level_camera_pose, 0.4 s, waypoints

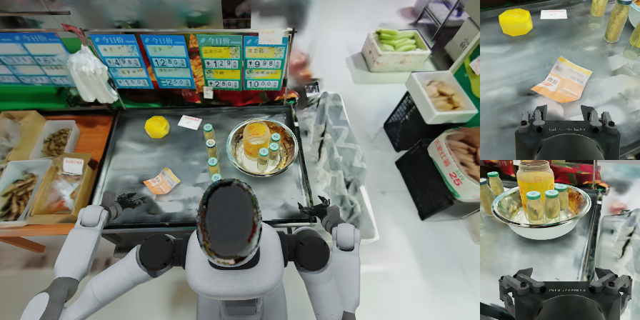R 295 1153 485, -25 59 77, 95 0 31, 102. L -514 1170 516, 22 73 64, 94 0 -33, 58. Camera 1324, -2 85 52, 100 2 0
R574788371475559577595500531102 L372793379522573564594500467058

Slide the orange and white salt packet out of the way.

L370803381520576561595500468056
